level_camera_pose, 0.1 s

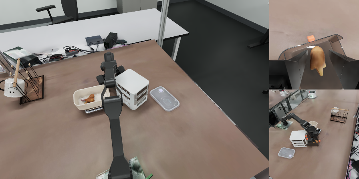R -155 699 732, -11 84 53, 89 -16 43, 49. Camera 736, 0 74 67, 100 0 0
R461675433489584553589484543049

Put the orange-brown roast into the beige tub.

R461676433488584552589485544049
